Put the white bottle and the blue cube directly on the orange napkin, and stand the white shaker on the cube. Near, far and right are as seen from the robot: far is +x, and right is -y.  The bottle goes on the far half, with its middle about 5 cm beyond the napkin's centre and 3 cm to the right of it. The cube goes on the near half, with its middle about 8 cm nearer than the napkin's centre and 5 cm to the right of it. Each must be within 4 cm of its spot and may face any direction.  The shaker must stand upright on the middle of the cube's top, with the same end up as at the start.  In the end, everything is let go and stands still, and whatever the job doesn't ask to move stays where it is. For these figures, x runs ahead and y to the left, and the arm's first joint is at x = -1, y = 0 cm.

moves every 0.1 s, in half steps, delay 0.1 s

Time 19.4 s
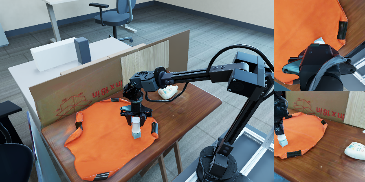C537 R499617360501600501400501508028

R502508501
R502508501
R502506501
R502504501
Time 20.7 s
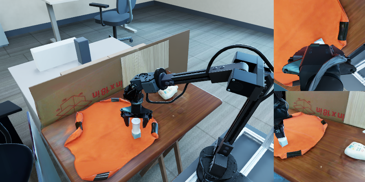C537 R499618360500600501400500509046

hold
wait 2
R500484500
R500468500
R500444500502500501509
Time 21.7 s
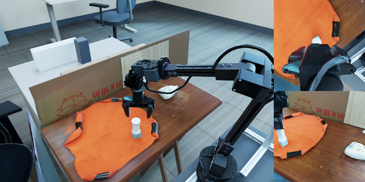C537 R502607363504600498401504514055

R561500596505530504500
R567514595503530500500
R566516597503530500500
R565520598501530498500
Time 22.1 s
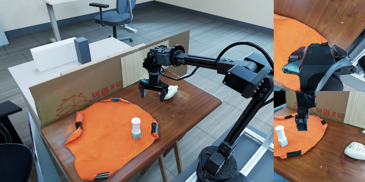C537 R515606380501600499406501534055

R566522600501530498500
R569522599503530500500
R569522599501530498500
R569522597501530498500
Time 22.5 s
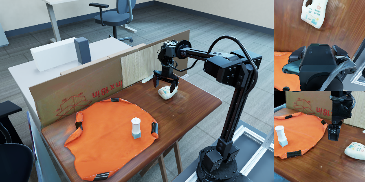C537 R527610399500600499416501554055

R569522597501528498500
R562522586500528497500
R552524573500528497500
R538524549500528497500
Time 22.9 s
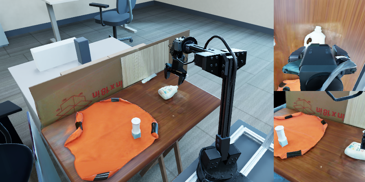C537 R538615418499600500427499569055

R529524534500530497500
R516520521503518497500
R510520510501506498500
R503512505
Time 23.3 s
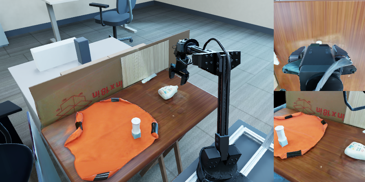C537 R543619423499600499438500578055

R503502503
R503498503
R503498503
R503496503
R503498503
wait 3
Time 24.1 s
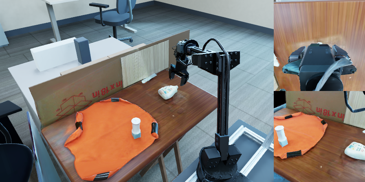C537 R543620424499600499438500579055

hold
hold
R494520501
R490538500
R490542497
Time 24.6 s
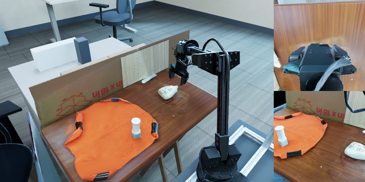C537 R543621425500600502439498579055

R495540493
R497528495
R495520496
R495518496
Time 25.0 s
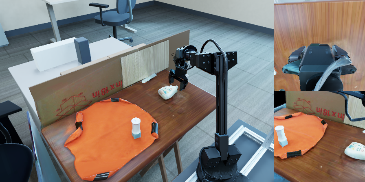C537 R543628425500600501440499580055

R494514498
R495510496498498499460
R495506496498500499460
R495504496497500500460
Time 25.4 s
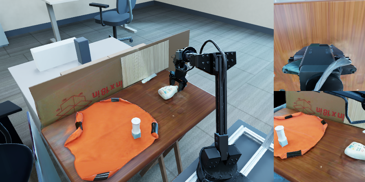C537 R543630425500600501440499580033

R495504496497498500477
R495504496499498502488
R497502497499498502489
R494502498500498500489
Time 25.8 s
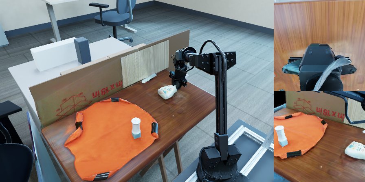C537 R543630425500600501440499580013

R497484497
R497464497
R497436500
R499418502
R499436507
R499468507
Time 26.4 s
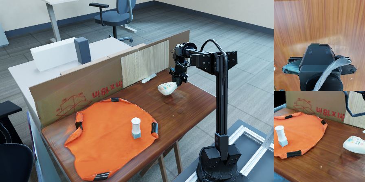C537 R542622423500600496440503580012

R502490501
R503492503
R503494503
R503492503
R502494501
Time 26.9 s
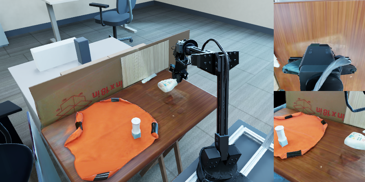C537 R542620424500600498440502580012

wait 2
R482498488
R465498477
R436498458
R415504447
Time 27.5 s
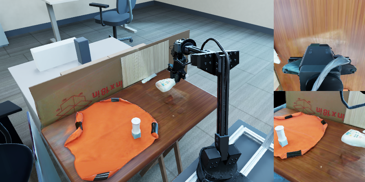C537 R538619421501600498440502580012

R407502440
R404502438
R407502437
R405502439
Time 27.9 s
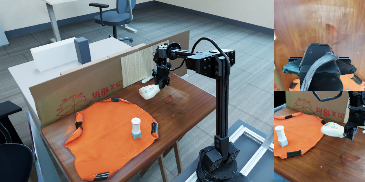C537 R521619410502600498440502580012

R405502439
R405504436
R407506437
R407506437
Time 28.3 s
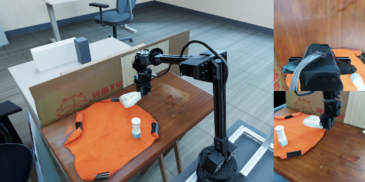C537 R502619398502600499440502580012

R416518445
R424530451
R451540468
R472546480
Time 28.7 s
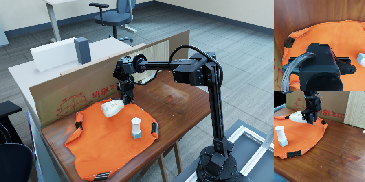C537 R487621388501600501439500579012

R486540489
R495534493
R498528496
R499526494
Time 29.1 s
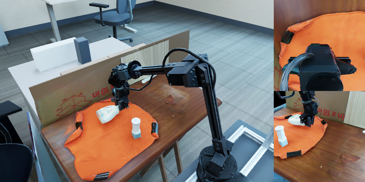C537 R484626387500600502438498578012

R501518496
R501512496
R501508496
R501508496
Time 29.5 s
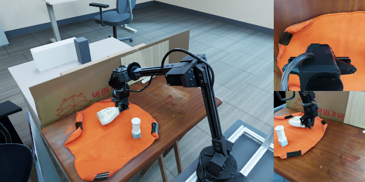C537 R484628387500600502438499578012

R499510494
R500506497
R498504499
hold
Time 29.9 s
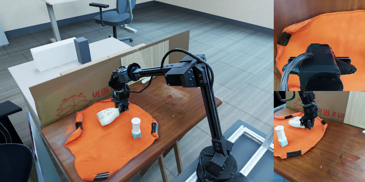C537 R484629387500600501439499579012

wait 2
R501500498498500499522
R501500498498500499522
R500502500500500500516
hold
